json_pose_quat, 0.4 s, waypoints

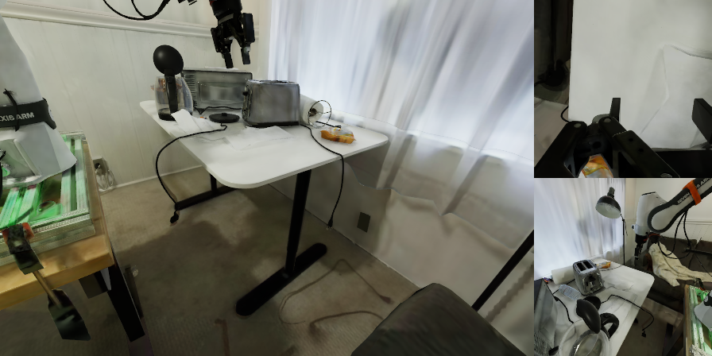R 469 -76 253, 12 -18 -98, -15 97 -20, 68. Camera 117 -644 273, 56 67 -49, 78 -62 5
{"arm": {"position": [0.469, -0.076, 0.253], "rotation": [0.052, -0.082, 0.991, -0.096], "gripper": 0.068}}

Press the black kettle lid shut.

{"arm": {"position": [0.451, -0.007, 0.291], "rotation": [0.068, -0.200, 0.975, -0.064], "gripper": 0.008}}
